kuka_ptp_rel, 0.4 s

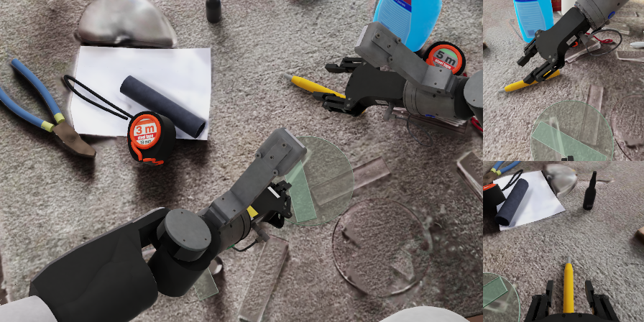R joints 78 77 -121 -103 72 -6 2, 453 -244 49, 65 49 -58, 60 -80 0, 42. L joints -77 30 114 -107 -76 19 9, 344 -104 46, 19 -68 -71, -96 -27 0, 0. Camera 126 80 1050, 27 -14 -95, -47 -88 0

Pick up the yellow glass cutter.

R: PTP_REL {A1 -2.29, A2 -3.39, A3 -0.49, A4 2.74, A5 0.81, A6 -2.67, A7 -1.74}
R: GRIP(36.4)
L: PTP_REL {A1 -0.02, A2 0.05, A3 0.03, A4 -0.01, A5 0.08, A6 -0.04, A7 -0.02}
